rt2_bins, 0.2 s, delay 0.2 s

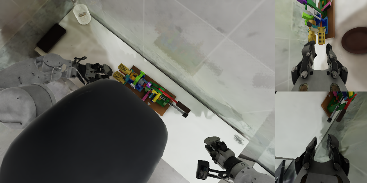R 295 -293 175, 16 65 -74, 59 54 61, 34. L 255 227 94, 57 -68 -46, -66 -5 -75, 32. Camera 156 -38 994, 14 12 -98, 65 -76 0

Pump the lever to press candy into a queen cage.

0 142 155 132 124 156 94 197 137 112 147 132 164 128 203
